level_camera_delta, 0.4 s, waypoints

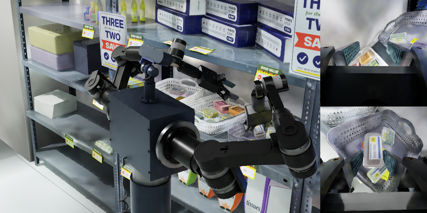R 396 761 1644, 20 74 64, 97 -25 -1, 44. L 328 677 1872, 79 49 36, 11 45 -88, 65. Base. Camera 869, 0 37 93, 100 0 0

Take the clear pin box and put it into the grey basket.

R492514529506544520490 L500500499500500500502 B500500500
